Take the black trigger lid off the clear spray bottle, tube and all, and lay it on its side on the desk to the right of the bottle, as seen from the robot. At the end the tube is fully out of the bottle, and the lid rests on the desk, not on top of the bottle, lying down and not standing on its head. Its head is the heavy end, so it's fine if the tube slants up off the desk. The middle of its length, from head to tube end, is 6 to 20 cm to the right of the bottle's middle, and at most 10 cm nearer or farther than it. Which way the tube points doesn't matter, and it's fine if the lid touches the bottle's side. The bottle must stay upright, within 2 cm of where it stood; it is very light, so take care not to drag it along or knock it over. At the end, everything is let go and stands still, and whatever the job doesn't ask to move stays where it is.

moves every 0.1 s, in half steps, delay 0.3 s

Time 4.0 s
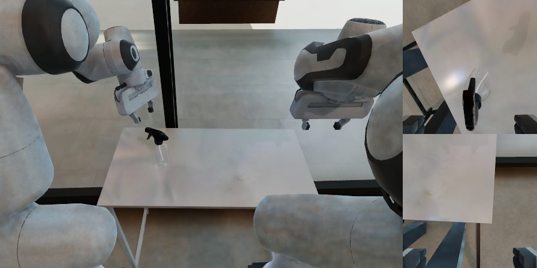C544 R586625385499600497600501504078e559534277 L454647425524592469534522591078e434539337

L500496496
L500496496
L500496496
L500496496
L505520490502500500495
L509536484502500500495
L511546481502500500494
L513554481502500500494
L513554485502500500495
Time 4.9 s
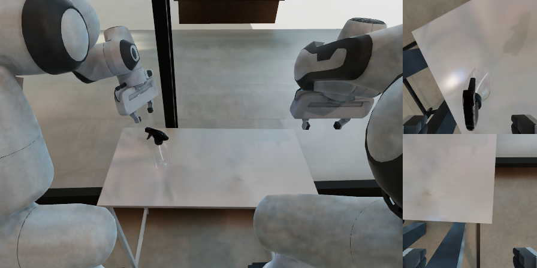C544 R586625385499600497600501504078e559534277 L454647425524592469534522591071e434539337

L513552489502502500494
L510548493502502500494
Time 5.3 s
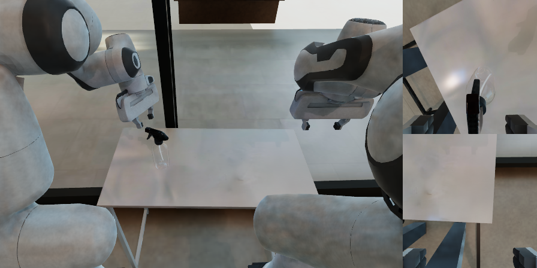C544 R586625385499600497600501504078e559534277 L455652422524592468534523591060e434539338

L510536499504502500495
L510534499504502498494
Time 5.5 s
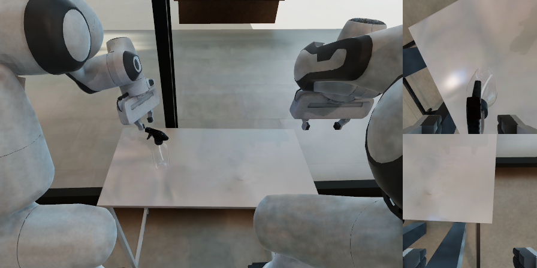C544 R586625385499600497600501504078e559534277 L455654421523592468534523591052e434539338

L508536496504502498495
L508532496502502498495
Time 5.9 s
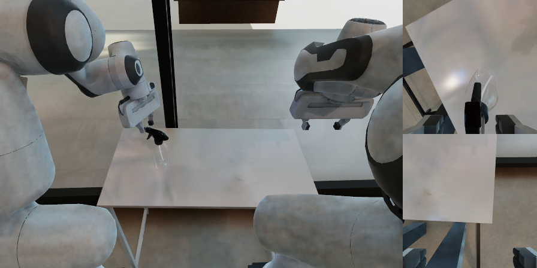C544 R586625385499600497600501504078e559534277 L456657421523592469533523592042e434540339

L506522502504502500494
L506520502504502500495
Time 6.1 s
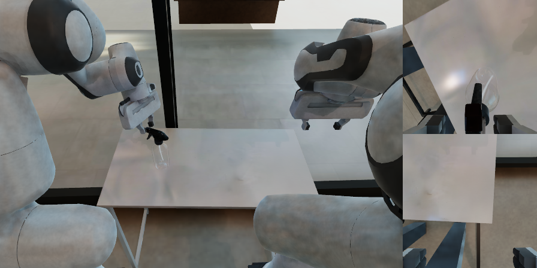C544 R586625385499600497600501504078e559534277 L456658420524592469533523592036e434540339

L506520502502502500494
L506518500502502498494
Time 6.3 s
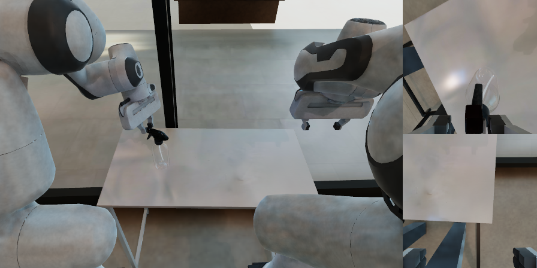C544 R586625385499600497600501504078e559534277 L456658420524592469533523592031e434540340

L504514500500502498494
L502508500500502498495
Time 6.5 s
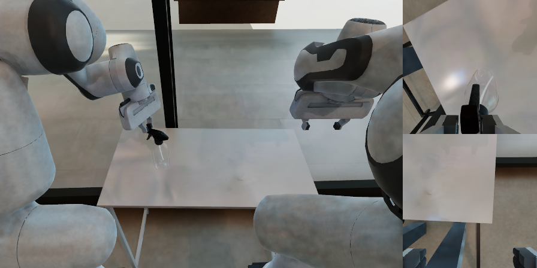C544 R586625385499600497600501504078e559534277 L456659420523592469533522592022e434540340

L500504498500502498495
L500502500500502500495
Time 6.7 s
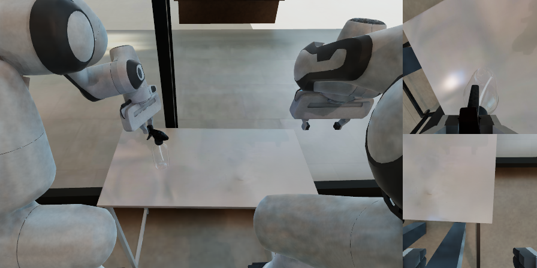C544 R586625385499600497600501504078e559534277 L457660420523592469533522592016e435541340

L498502500500502500507
hold
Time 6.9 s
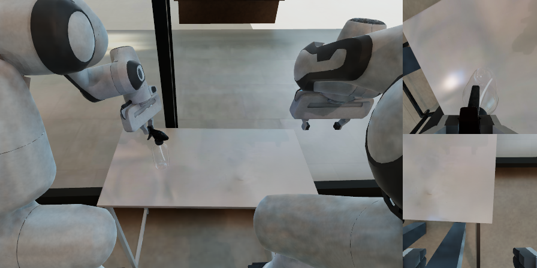C544 R586625385499600497600501504078e559534277 L457660420524592469533522592015e435541341

hold
hold
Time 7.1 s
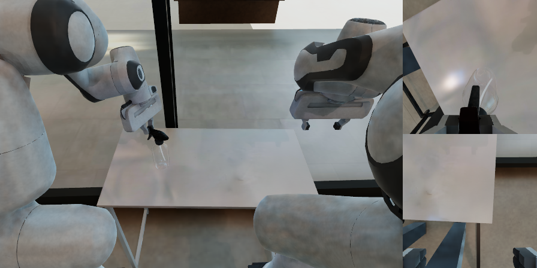C544 R586625385499600497600501504078e559534277 L457660421524592470534522592015e435541341

L498496500
L498488500
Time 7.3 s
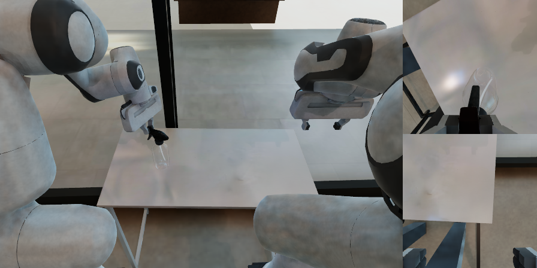C544 R586625385499600497600501504078e559534277 L457660421524592470534522592015e435541341

L498470500
L498450500
L496414496
L492380492
L489350483
L486336473
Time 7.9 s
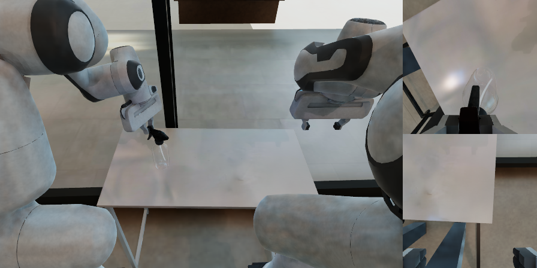C544 R586625385499600497600501504078e559534277 L457660421524592469534522591015e435541340

L482336469
L480344465502494502500
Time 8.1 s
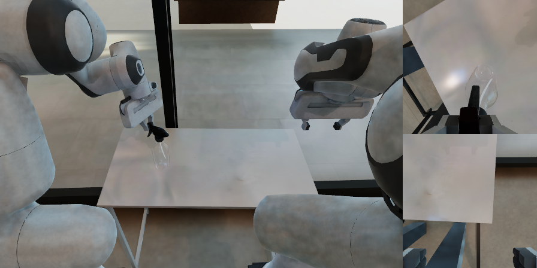C544 R586625385499600497600501504078e559534277 L457654420524592468536522591015e435539338

L484368473500494504500
L485390481500494504500
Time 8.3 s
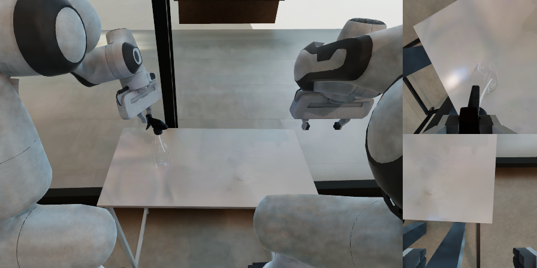C544 R586625385499600497600501504078e559534277 L457644419524592468537521590015e435536332

L489424487500494504500
L488452491498494504500
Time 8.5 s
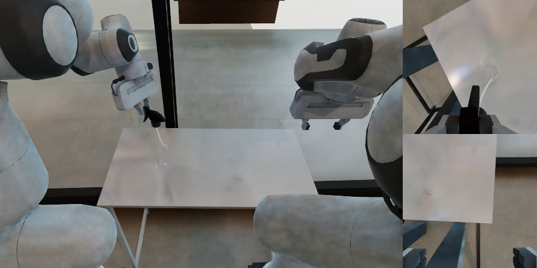C544 R586625385499600497600501504078e559534277 L456634417524592469537521591015e435534326

L488468493498494504500
L488474493498494504500
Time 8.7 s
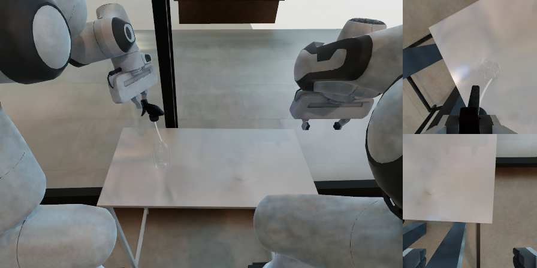C544 R586625385499600497600501504078e559534277 L456628416524592470537520591015e435532322

L488474493498494504500
L488474493498494504500
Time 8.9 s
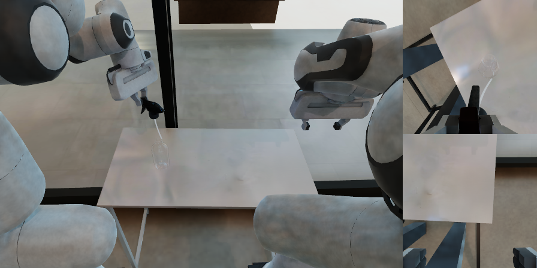C544 R586625385499600497600501504078e559534277 L456626416524592470537520591015e435532321

L490474493
L492478496
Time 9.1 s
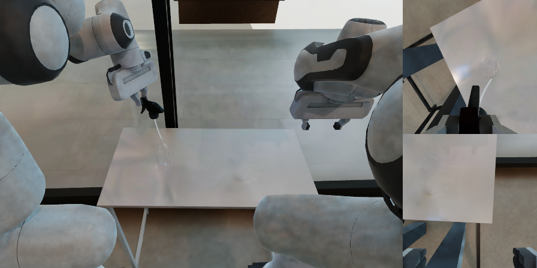C544 R586625385499600497600501504078e559534277 L456626416524592470537520591015e435532321

L494484496
L496494496
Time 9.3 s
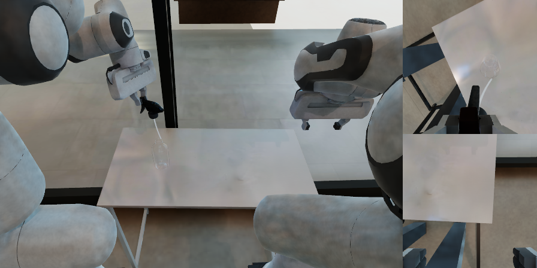C544 R586625385499600497600501504078e559534277 L456625416524592469535521591015e435532320

hold
L498506498
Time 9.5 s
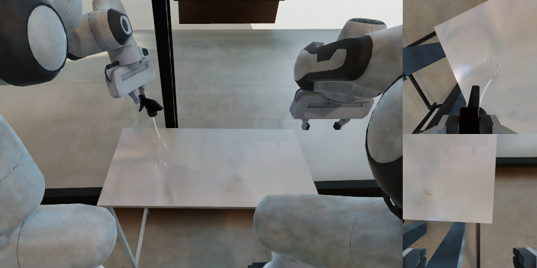C544 R586625385499600497600501504078e559534277 L455623416525592469534521592015e435532320

L498506498
L500506498
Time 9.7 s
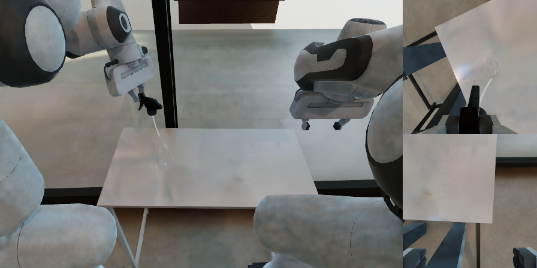C544 R586625385499600497600501504078e559534277 L455622416524592470534521592015e435532319

L500506498
L500506498
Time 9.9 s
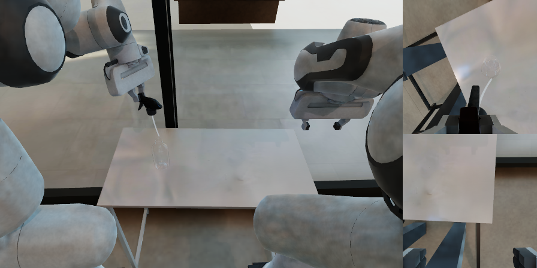C544 R586625385499600497600501504078e559534277 L455622416524592470534521592015e435532319

L502506500
L502504500
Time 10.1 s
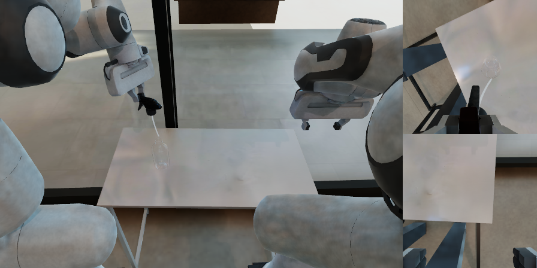C544 R586625385499600497600501504078e559534277 L455622416524592470534521592015e435532319

L502504502
hold
hold
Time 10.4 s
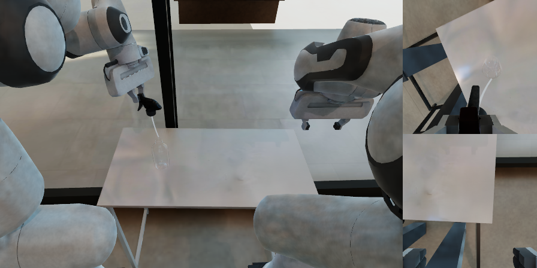C544 R586625385499600497600501504078e559534277 L455622415523592469534522592015e435532319

L530504500508496508500
L560508496515492515500
L581508491521488521500
L593510483525488525500
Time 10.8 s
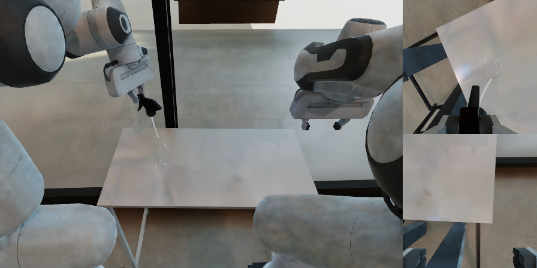C544 R586625385499600497600501504078e559534277 L455622415523592470534522592015e435532319

L591510477527486526500
L578508477525486523500
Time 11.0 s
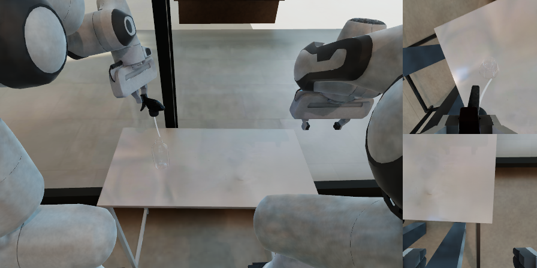C544 R586625385499600497600501504078e559534277 L459624416520594473531520593015e436532318

L572514476525486523500
L569522480527484526500
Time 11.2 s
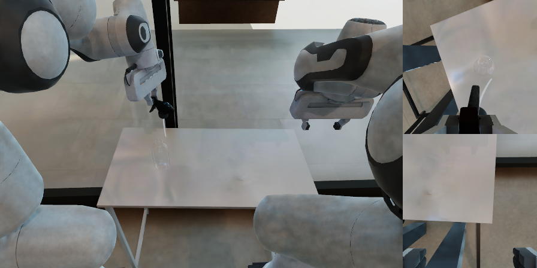C544 R586625385499600497600501504078e559534277 L467625416514597479526517595015e437531317

L561522484525486523500
L565530484525484523500
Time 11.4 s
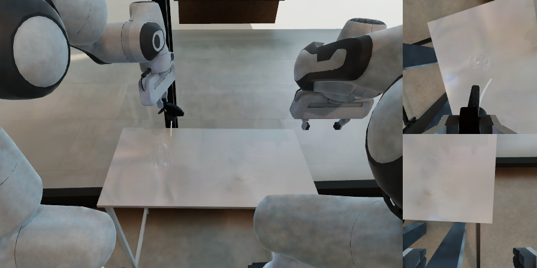C544 R586625385499600497600501504078e559534277 L474627415509599485522513597015e439531315

L567538486527484526500
L559538491523486521500
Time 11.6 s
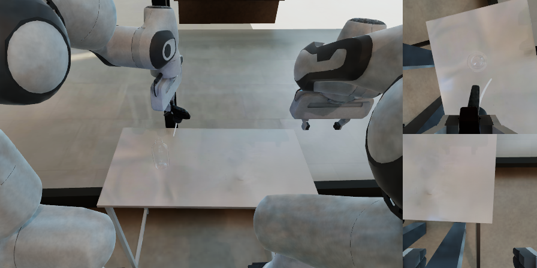C544 R586625385499600497600501504078e559534277 L479629414502600492518508598015e440531314

L562550494523486521500
L564560500523484521500
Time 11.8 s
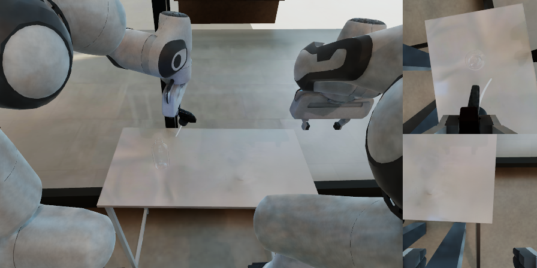C544 R586625385499600497600501504078e559534277 L484631412495600498514503599015e441531313

L556560503521484519500
L560570504521484519500
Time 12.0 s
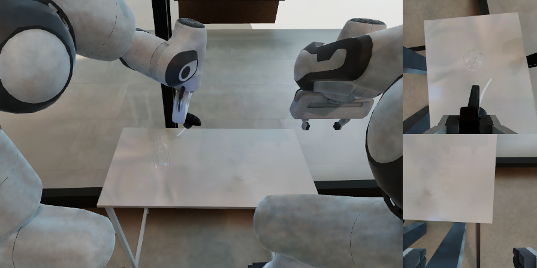C544 R586625385499600497600501504078e559534277 L489633411487599505510496599015e443531314

L560576508521484521500
L555568511519486519500
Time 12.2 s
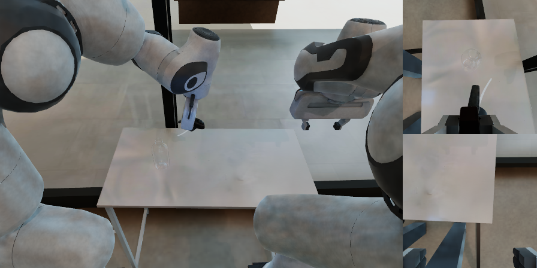C544 R586625385499600497600501504078e559534277 L493636410480597511507490599015e444532316

L557574513519484519500
L555578515519482523500
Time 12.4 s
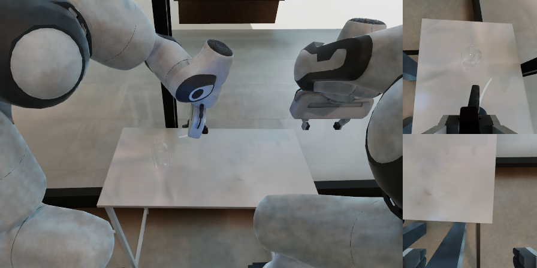C544 R586625385499600497600501504078e559534277 L496641408474595517504484599015e446533319

L547570517517482521500
L545578517519482523500
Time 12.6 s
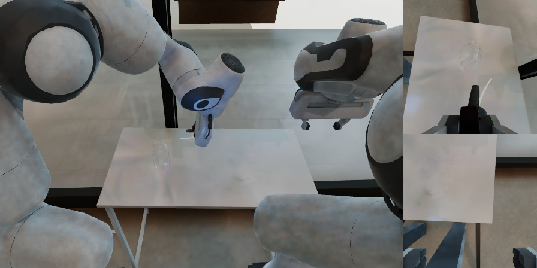C544 R586625385499600497600501504078e559534277 L500646408468592522503478597015e448534323

L541586518521480525500
L535580520519482523500
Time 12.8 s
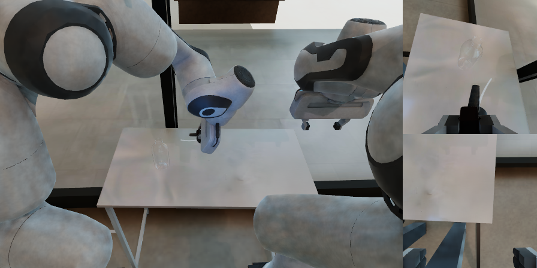C544 R586625385499600497600501504078e559534277 L503651407462589526500472596015e451537328

L533588520521482525500
L529594522522482527500
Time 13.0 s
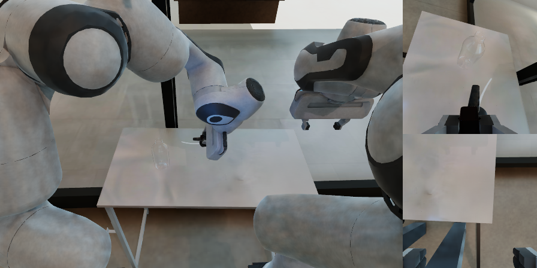C544 R586625385499600497600501504078e559534277 L506656407456585529499467594015e454540333

L525586521521482525500
L521588519521482525500
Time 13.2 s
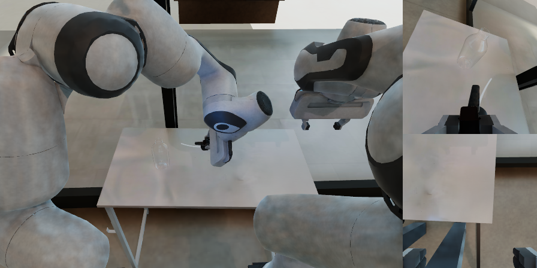C544 R586625385499600497600501504078e559534277 L508662406450581531497462592015e459544337

L517582521521484523500
L513574523519486521500
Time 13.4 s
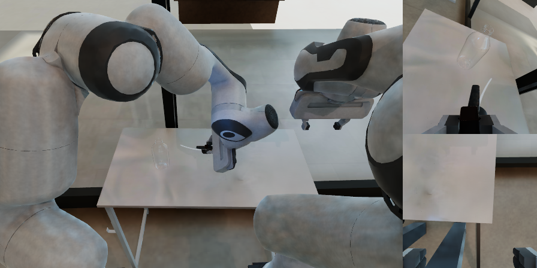C544 R586625385499600497600501504078e559534277 L510667406443575534496457590015e464548341

L511566521517486519500
L509546521511490515500
